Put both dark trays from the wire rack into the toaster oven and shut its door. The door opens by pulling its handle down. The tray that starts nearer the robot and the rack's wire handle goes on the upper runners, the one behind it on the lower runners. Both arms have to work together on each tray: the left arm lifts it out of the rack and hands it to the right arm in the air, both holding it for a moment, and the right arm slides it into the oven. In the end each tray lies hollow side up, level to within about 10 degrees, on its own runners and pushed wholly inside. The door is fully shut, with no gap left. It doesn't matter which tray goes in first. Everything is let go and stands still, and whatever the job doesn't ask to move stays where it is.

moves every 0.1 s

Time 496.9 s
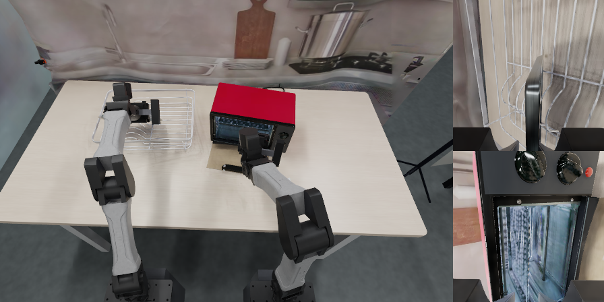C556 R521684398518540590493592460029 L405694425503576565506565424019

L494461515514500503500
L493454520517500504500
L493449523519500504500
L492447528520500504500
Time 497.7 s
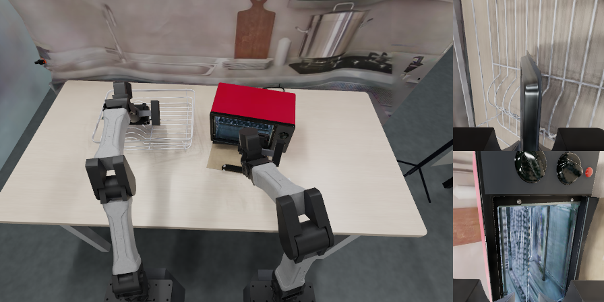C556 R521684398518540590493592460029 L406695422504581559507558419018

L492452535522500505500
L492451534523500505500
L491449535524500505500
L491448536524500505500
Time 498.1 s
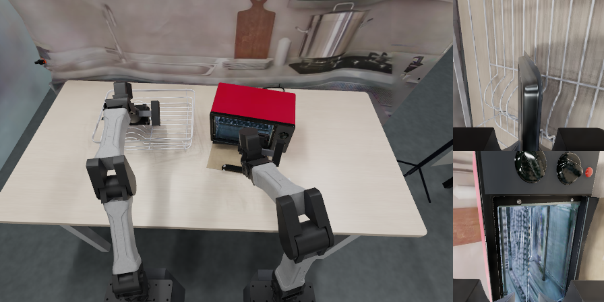C556 R521684398518540590493592460029 L406696421504582557507557418018

L491448536524500505500
L492449535524500505500
L492456532522500505500
L493463528519500504500
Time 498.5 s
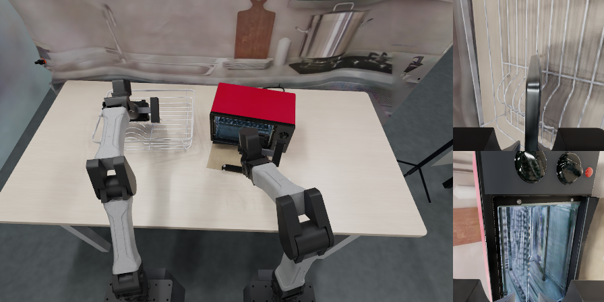C556 R521684398518540590493592460029 L405691425504578563507563422018

L494467525517500504500
L494469522515500503500
L495473519513500503500
L495477515511500503500
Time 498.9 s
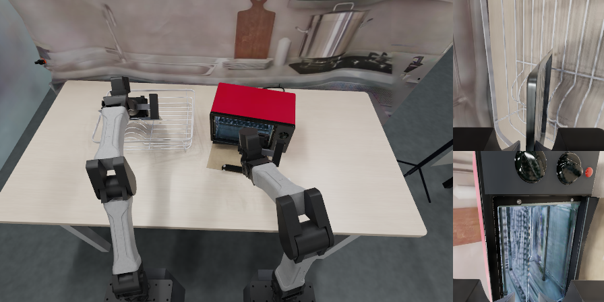C556 R521684398518540590493592460029 L405686428503572569506569428018

L497485512508500502500
L498491507505500501500
L499495504503500501500
L500498501
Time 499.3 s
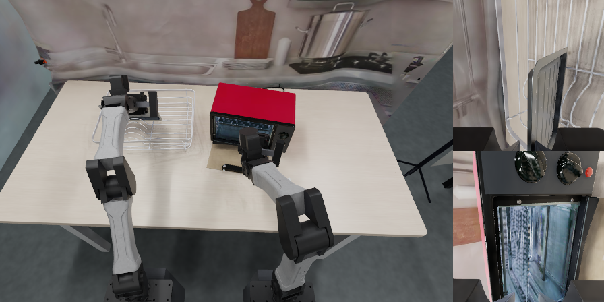C556 R521684398518540590493592460029 L404683431502568573505573432018

hold
L500502498
L501504497
L501504496
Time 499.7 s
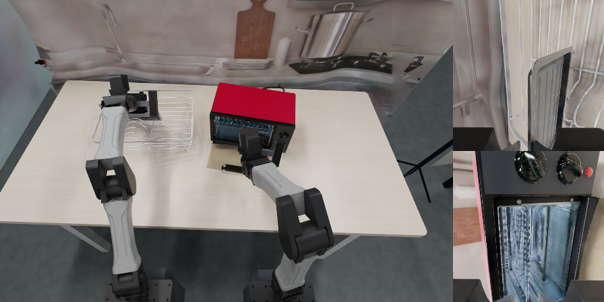C556 R521684398518540590493592460029 L404683432502567574504574433018

L501504497
L501502497
L501498498
L501498498
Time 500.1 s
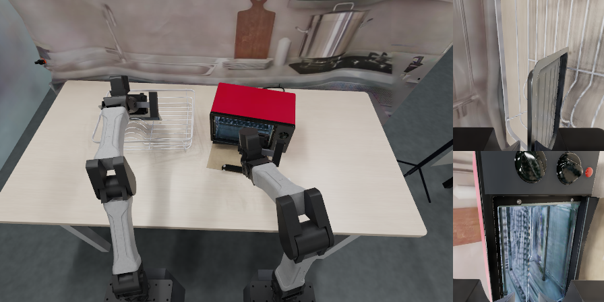C556 R521684398518540590493592460029 L404684432502568573504573432018

L501498498
L501500499
L500501501
L500502503
L500503504
L500503504
L500506504
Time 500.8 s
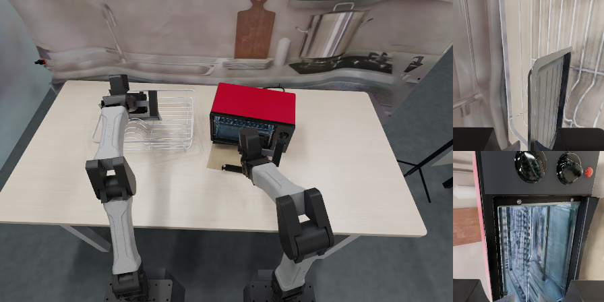C556 R521684398518540590493592460029 L404682432502567574504574433018

L500510504498500499489
L500511503498500499489
L500511504
L500515504
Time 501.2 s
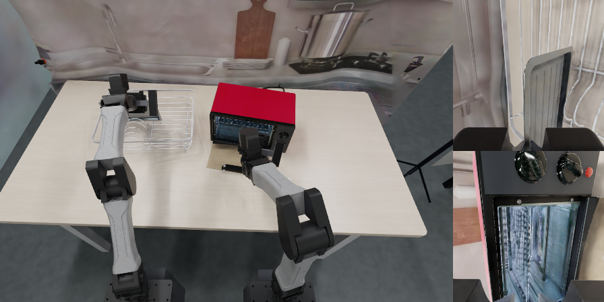C556 R521684398518540590493592460029 L404682432502567574504574433006

L500513504
L500511503
L500511502499500500493
L500511501498500500493
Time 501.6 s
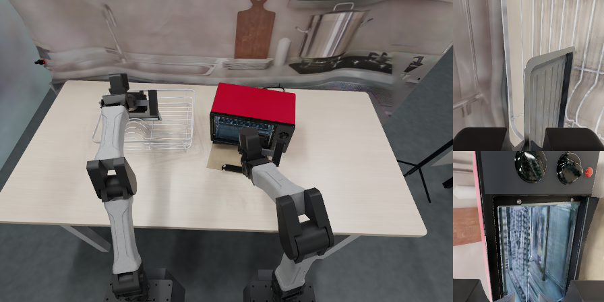C556 R521684398518540590493592460029 L404682432502567574504574433006

L500511501498500500493
L501511501
L501511501
L501510500
L501510500
